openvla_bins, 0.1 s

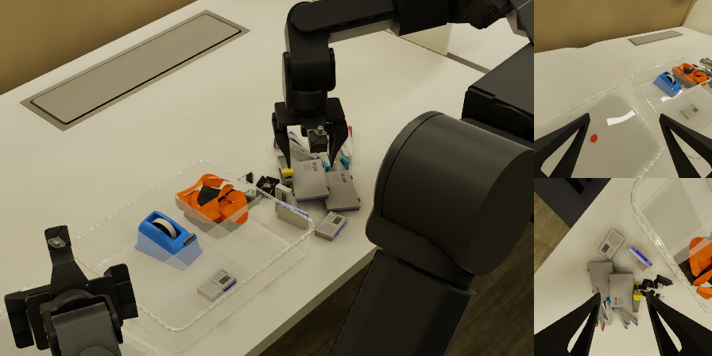R 69 -31 1389, 4 82 56, -99 9 -6, 65. L -251 143 1095, -33 -15 93, 93 -23 29, 99. Camera 949, -1 -77 -63

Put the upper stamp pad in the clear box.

126 135 131 125 129 131 167 128 128 128 128 128 128 253
